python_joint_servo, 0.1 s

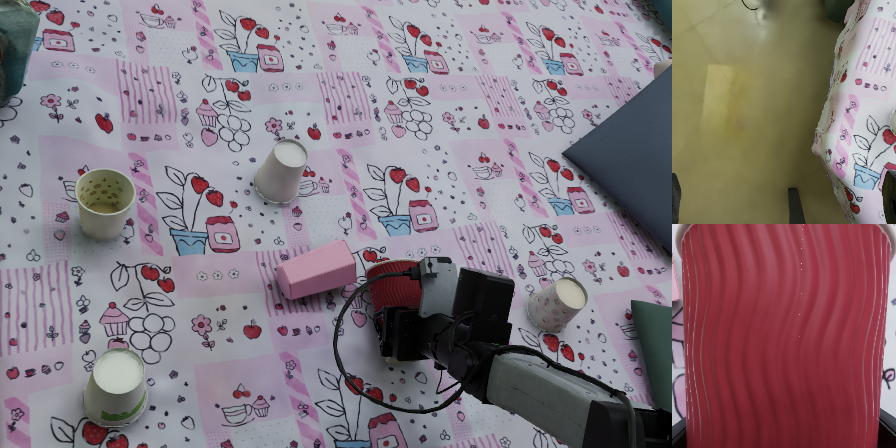R joints -32 70 16 2 -7 -9, 238 -353 31, 58 -21 -79, -35 -94 0, 70. L joints 14 76 98 -84 6 11, 269 277 322, 46 1 -89, 3 -100 0, 98. Camera 76 199 846, 32 -53 -79, -50 -80 33
right.servo_j([-0.551, 1.215, 0.271, 0.027, -0.120, -0.154])
right.gripper.move(0.070)
left.servo_j([0.241, 1.327, 1.704, -1.474, 0.101, 0.183])
left.gripper.move(0.098)

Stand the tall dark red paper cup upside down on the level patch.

right.servo_j([-0.552, 1.134, 0.341, -0.110, -0.123, -0.158])
right.gripper.move(0.069)
